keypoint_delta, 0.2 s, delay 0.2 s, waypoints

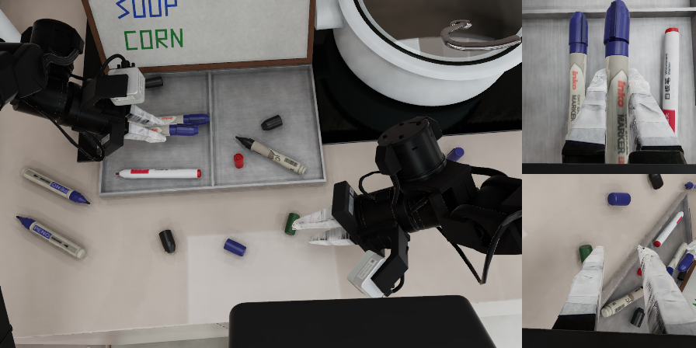R 66 594 135, -79 60 -8, -58 -72 37, 30. L -160 624 304, 74 68 5, 5 1 -100, 16. Camera 684, 0 94 35, 100 0 0

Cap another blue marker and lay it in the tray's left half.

R535500495501504510503503531 L500533505498501516500502484
